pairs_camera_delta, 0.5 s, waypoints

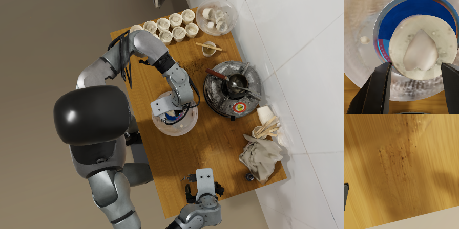R 98 233 859, -2 -17 99, 100 -5 1, 80. L 7 -26 940, -15 19 97, -33 -93 13, 34. Camera 1044, -1 -17 -99

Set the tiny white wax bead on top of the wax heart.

R: position x=+0 y=+0 z=+0 rotation rx=+0.0 ry=+0.1 rz=+0.0 grip=+1 | L: position x=+17 y=+25 z=-8 rotation rx=+1.4 ry=-3.8 rz=-35.8 grip=-7
